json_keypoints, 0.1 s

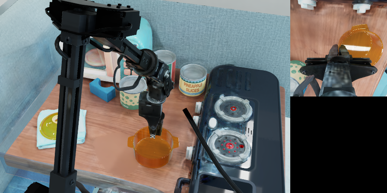R 310 -43 35, 0 0 -100, -99 -16 0, 4. Camera -206 -194 626, 70 24 -68, 32 -95 0
{"arm": {"points": [309.9, -43.8, 154.7, 321.7, -41.6, 34.7, 298.0, -45.3, 34.7]}}

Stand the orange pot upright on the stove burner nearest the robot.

{"arm": {"points": [309.1, -43.2, 185.4, 318.5, -41.5, 65.4, 298.8, -44.6, 65.5]}}
